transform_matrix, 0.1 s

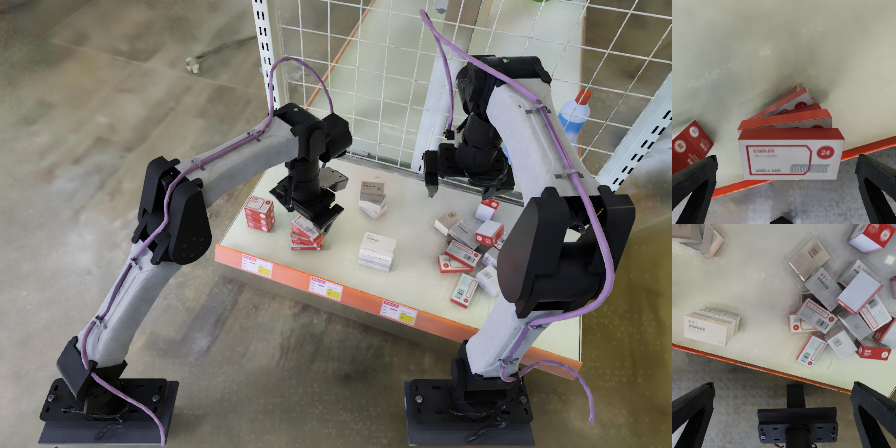R 300 -296 224, 9 1 -100, -5 -100 -2, 89. L 345 -22 87, 0 0 -100, -66 -75 0, 89. Camera -196 -80 789, 60 0 -80, 0 -100 0
right matrix: 0.995 -0.051 0.087 0.300 -0.052 -0.999 0.012 -0.296 0.086 -0.016 -0.996 0.224; gripper: 0.089
left matrix: 0.749 -0.663 -0.005 0.345 -0.663 -0.749 0.001 -0.022 -0.005 0.002 -1.000 0.087; gripper: 0.089

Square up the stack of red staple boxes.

right matrix: 0.995 -0.051 0.090 0.301 -0.051 -0.999 0.006 -0.296 0.089 -0.011 -0.996 0.224; gripper: 0.090
left matrix: 0.748 -0.664 -0.008 0.343 -0.664 -0.748 0.003 -0.024 -0.008 0.003 -1.000 0.072; gripper: 0.090
